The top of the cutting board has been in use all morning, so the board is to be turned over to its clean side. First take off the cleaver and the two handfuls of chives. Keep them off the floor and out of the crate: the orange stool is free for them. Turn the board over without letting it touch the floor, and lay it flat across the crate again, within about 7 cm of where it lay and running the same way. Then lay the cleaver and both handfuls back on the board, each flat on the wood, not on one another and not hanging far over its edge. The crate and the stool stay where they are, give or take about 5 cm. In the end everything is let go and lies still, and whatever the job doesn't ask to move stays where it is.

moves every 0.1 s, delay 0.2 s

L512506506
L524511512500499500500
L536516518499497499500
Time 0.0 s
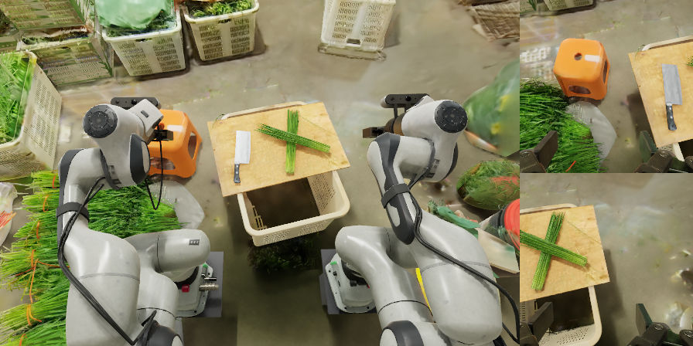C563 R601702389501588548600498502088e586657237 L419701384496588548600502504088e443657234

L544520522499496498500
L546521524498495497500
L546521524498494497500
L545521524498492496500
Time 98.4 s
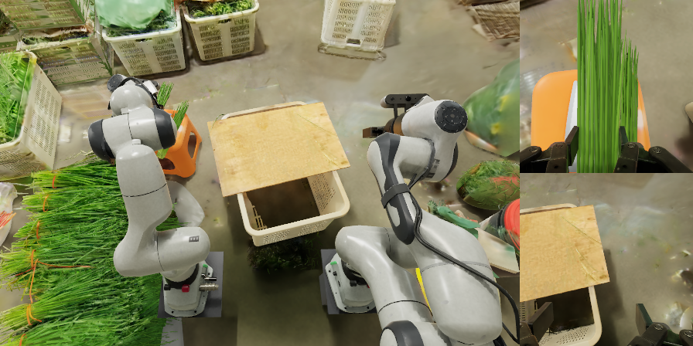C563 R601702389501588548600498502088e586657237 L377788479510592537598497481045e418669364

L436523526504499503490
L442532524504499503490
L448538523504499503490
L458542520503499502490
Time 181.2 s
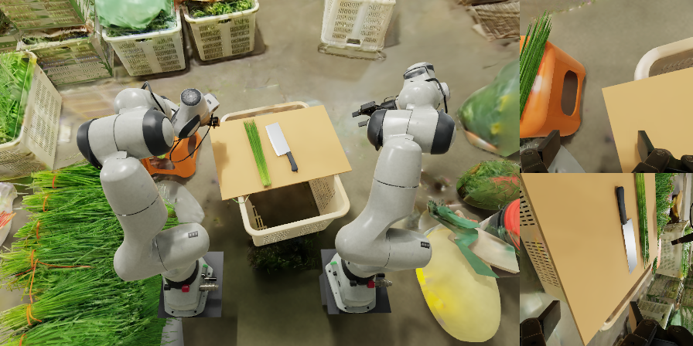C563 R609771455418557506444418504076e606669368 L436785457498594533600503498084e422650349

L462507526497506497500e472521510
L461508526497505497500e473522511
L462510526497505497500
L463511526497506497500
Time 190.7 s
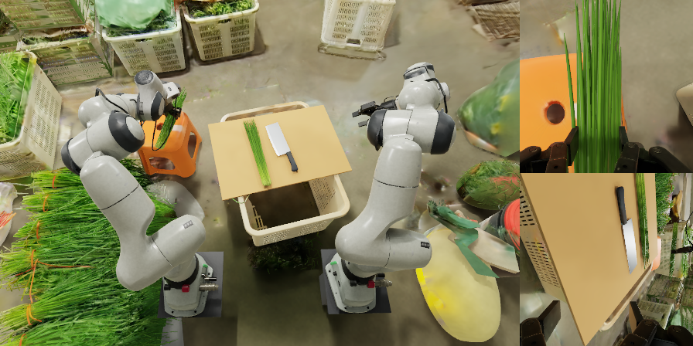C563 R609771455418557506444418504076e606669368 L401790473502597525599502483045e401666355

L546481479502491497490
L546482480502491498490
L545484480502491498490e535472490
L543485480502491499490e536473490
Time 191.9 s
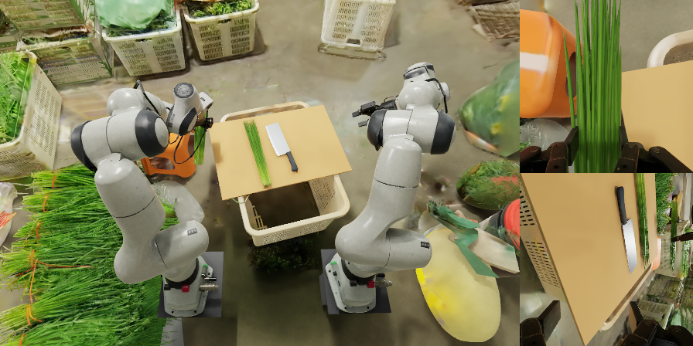C563 R609771455418557506444418504076e606669368 L437785451499597523600500506045e422648347

L542486483503493501490
L542486484503493501490
L542487484503493500490
L541488484503493500490
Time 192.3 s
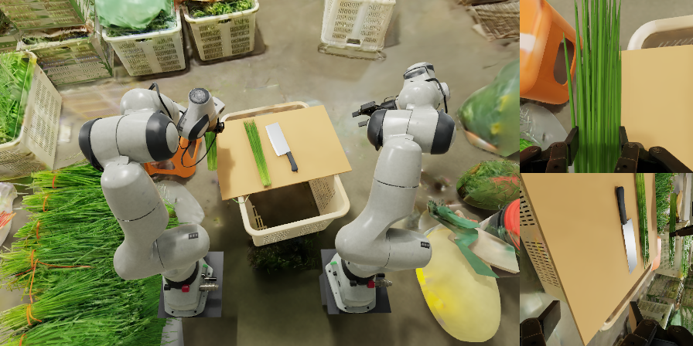C563 R609771455418557506444418504076e606669368 L451784443496597523599500515045e430644344

L540491484503494501490
L540493484503495501490
L540498484503497501490
L540501485503498500490
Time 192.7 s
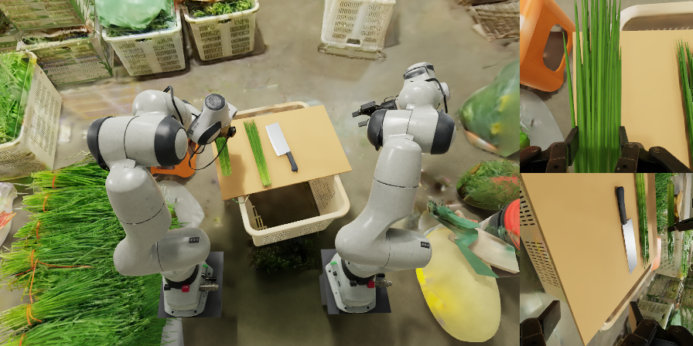C563 R609771455418557506444418504076e606669368 L461784436495597523598500522045e436642342

L536508487
L531512492
L524513497
L518516502
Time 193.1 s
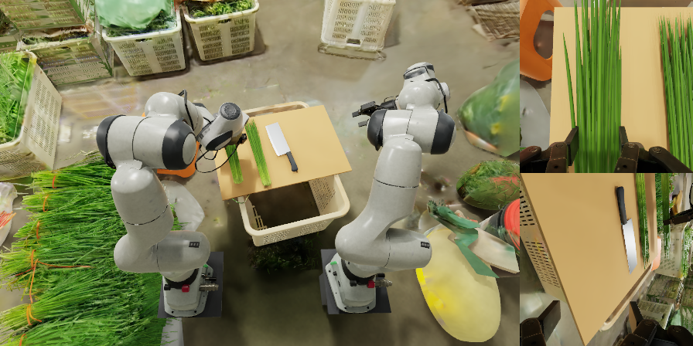C563 R609771455418557506444418504076e606669368 L472787428492597523597502524045e441642341

L514517506
L511517509
L511516510
L511512512e511510512
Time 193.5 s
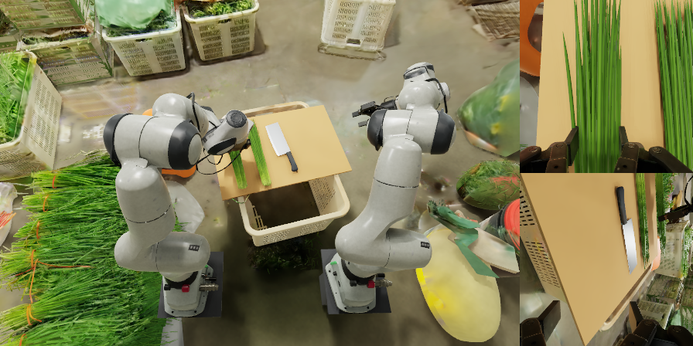C563 R609771455418557506444418504076e606669368 L475792426492597523597502525045e443643343

L511510514e511510511
L512508515
L512508515
L512508515
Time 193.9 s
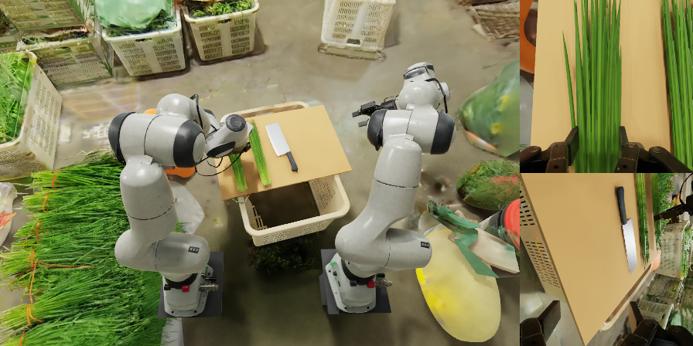C563 R609771455418557506444418504076e606669368 L475796425492597523597502525045e445645345

L511507515
L510504515
L510502515
L510500514502501499490
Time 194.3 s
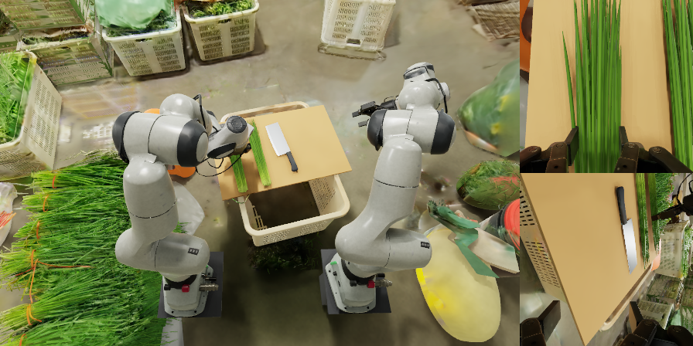C563 R609771455418557506444418504076e606669368 L475798425492597523597502525045e446646346

L510500514503501499490
L510500514503501499490
L509500512
L507502509
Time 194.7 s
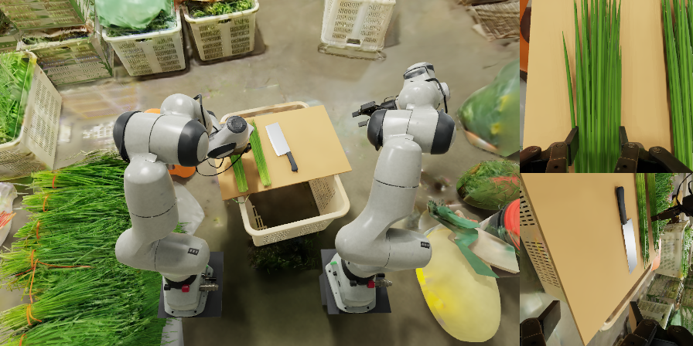C563 R609771455418557506444418504076e606669368 L476798426493597524597501525045e447647347

L503502505
L500502502
hold
L498499499
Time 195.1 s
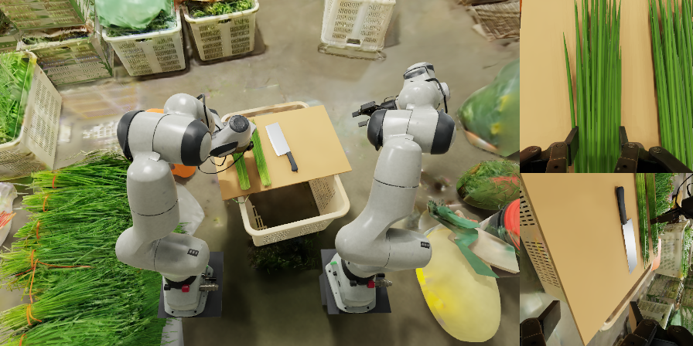C563 R609771455418557506444418504076e606669368 L478798429493596525597500524045e448648348

L499498499
L499498499
L499498499
L499498499
L499498499
L499498499
L499498499
L499498499500500500522
L499498499500500500522
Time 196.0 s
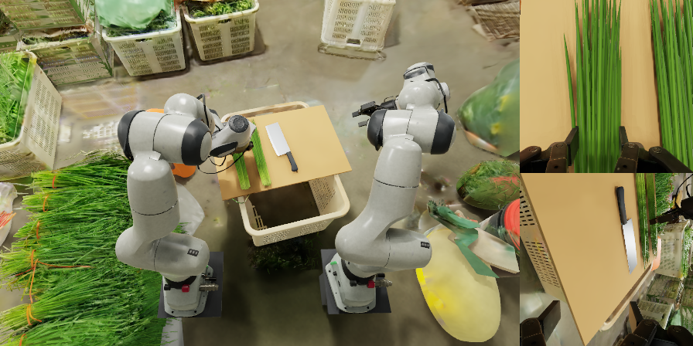C563 R609771455418557506444418504076e606669368 L478798429494596525597500524045e448648348

L499498499500500500522
L499498499499500500514
L499499498
L499501497
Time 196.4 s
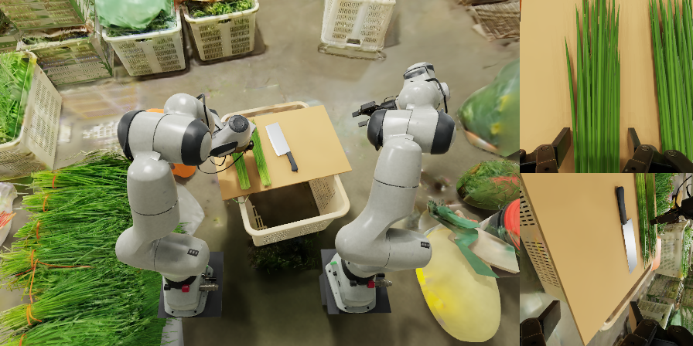C563 R609771455418557506444418504076e606669368 L478798429494596526597500524067e447648348

L499502496
L500503495
L500503496
L500502496
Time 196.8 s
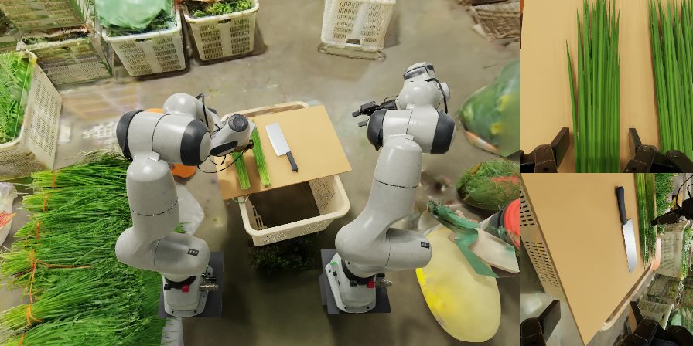C563 R609771455418557506444418504076e606669368 L478797429494596526597500524067e447648348

L500502497
L500501498
L500487499
L501472500
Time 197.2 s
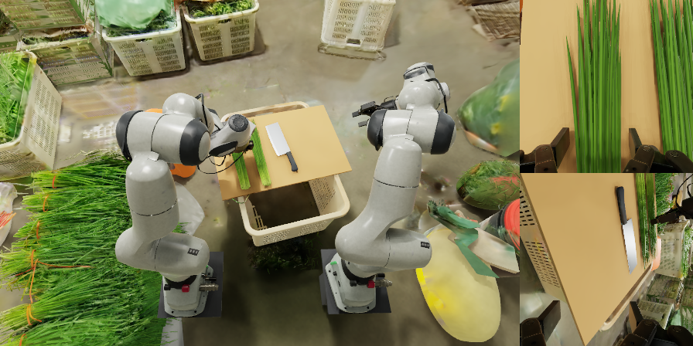C563 R609771455418557506444418504076e606669368 L477798428493597525597500524067e447647348

L499453500
L496439499
L488431496
L482429492
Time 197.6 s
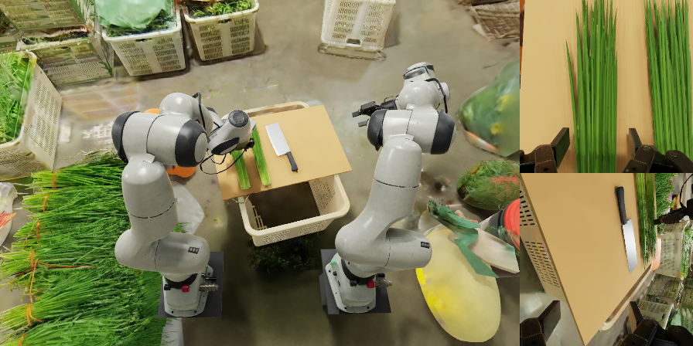C563 R609771455418557506444418504076e606669368 L479790429495597523597500524067e445644343

L475434488
L470441486
L470451485
L472459487
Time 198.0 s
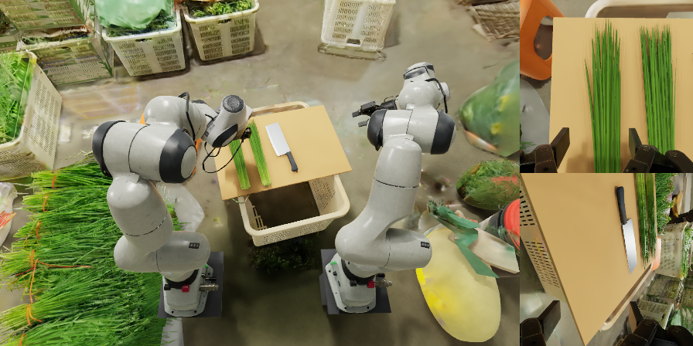C563 R609771455418557506444418504076e606669368 L473771428494597523597500524067e442635329

L482473491
L491484495
L498492499
L501496501
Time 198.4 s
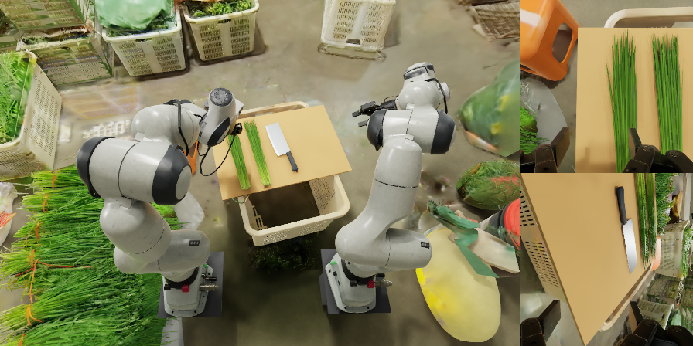C563 R609771455418557506444418504076e606669368 L466761424493597524597501524067e442631317

L501497503
L500497503
L500497503
L500497503
L500497503
L500498503
L500499503
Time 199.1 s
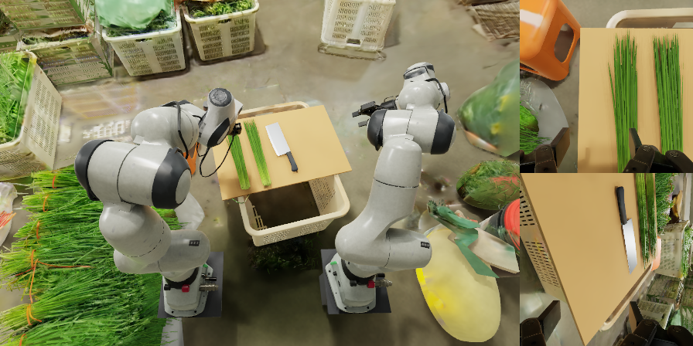C563 R609771455418557506444418504076e606669368 L466761424493597524597500524067e442631316

hold
hold
hold
hold
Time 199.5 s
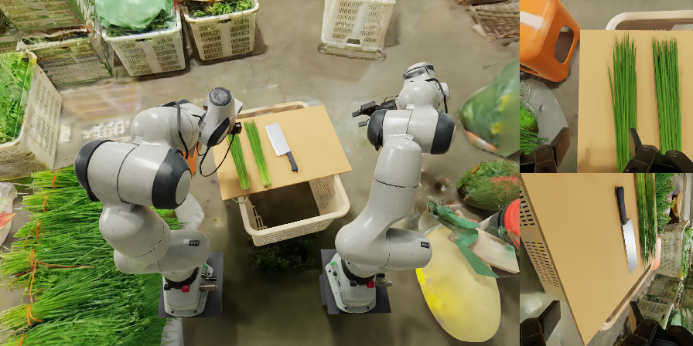C563 R609771455418557506444418504076e606669368 L466760424494597525597500524067e442631315

hold
hold
hold
hold
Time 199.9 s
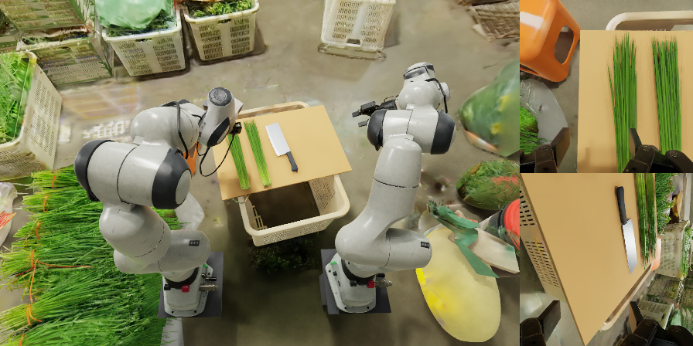C563 R609771455418557506444418504076e606669368 L466760424494597525597500524067e442631315

hold
hold
hold
hold
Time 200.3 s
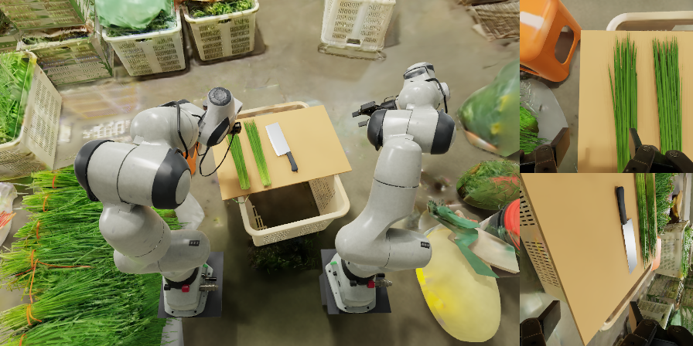C563 R609771455418557506444418504076e606669368 L466760425493597525597500524067e442631315

hold
hold
hold
hold
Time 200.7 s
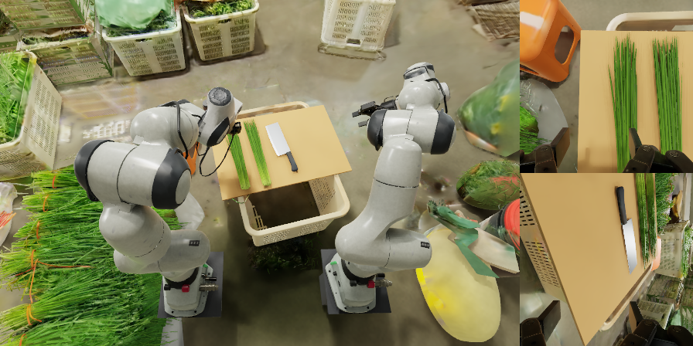C563 R609771455418557506444418504076e606669368 L466760425494597525597500524067e442631315

done
